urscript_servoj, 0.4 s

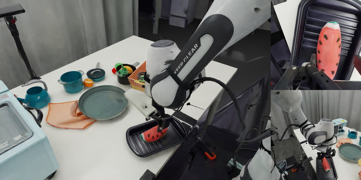R joints 13 -4 -23 -160 -1 156 105, 375 -65 80, 0 2 -100, 91 -42 0, 71. Camera 182 399 642, 41 -68 -61, -86 -51 0
servoj([0.2185, -0.0755, -0.4082, -2.7899, -0.0168, 2.7308, 1.8332])
rq_move(50)

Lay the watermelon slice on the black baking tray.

servoj([0.1455, -0.3472, -0.3595, -2.7817, -0.1547, 2.4648, 1.9520])
